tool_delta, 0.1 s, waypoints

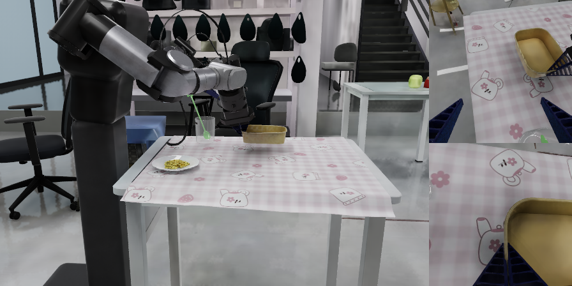R 101 358 1428, 20 79 58, 98 -19 -7, 4. L 43 245 1591, 77 57 -29, -33 -3 -94, 103. Camera 418, 0 27 96, 100 1 0

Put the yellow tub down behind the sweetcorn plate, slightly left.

R506503492500501500498
